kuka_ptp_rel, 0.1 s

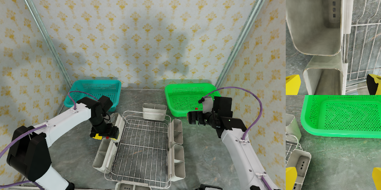R joints -7 68 59 -36 -9 -10, 341 -317 216, 71 8 -70, 12 -99 0, 92. L joints -21 95 76 -71 12 -17, 249 154 128, -9 -18 -98, -11 -97 19, 78. Camera -100 -41 810, 70 2 -72, 3 -100 0

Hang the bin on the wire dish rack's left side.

R: GRIP(93.0)
L: PTP_REL {A1 -0.11, A2 -1.85, A3 0.40, A4 -0.11, A5 -0.03, A6 -0.07}
L: GRIP(93.0)
